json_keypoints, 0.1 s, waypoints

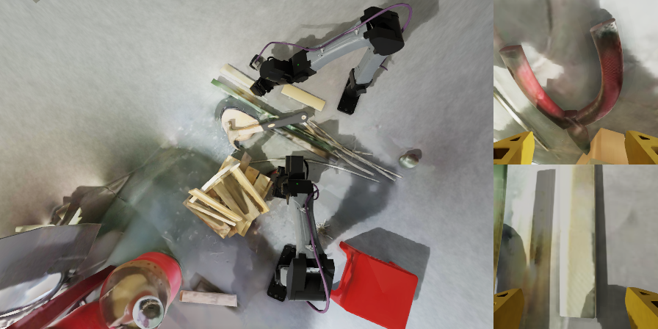R 386 -258 69, 65 -5 -76, -17 -98 -8, 68. L 154 90 59, 22 -11 -97, -17 97 -15, 60. Camera 233 219 1007, 6 -15 -99, -92 -39 0
{"right": {"points": [308.5, -252.0, 160.0, 393.8, -215.2, 72.3, 378.7, -301.2, 65.3]}, "left": {"points": [127.7, 103.0, 175.1, 147.5, 128.7, 52.9, 161.0, 51.1, 64.7]}}

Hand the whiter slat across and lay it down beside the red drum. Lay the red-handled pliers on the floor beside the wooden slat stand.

{"right": {"points": [336.1, -248.9, 131.4, 416.4, -216.9, 37.4, 400.2, -302.6, 34.9]}, "left": {"points": [112.9, 99.3, 147.1, 128.2, 134.8, 26.7, 141.0, 56.6, 31.5]}}
